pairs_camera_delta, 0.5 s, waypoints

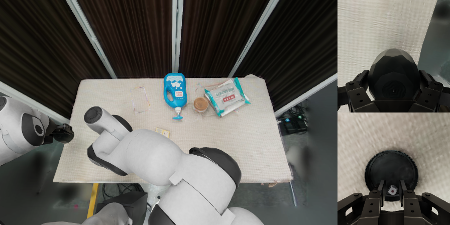R -259 131 886, 2 38 93, -44 83 -33, 21. L -501 101 783, 0 37 93, -98 16 -6, 69. Camera 908, 0 -37 -93

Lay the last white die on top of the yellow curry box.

R: position x=-3 y=+0 z=+5 rotation rx=+0.6 ry=-0.7 rz=+0.2 | L: position x=+0 y=+0 z=+0 grip=-40
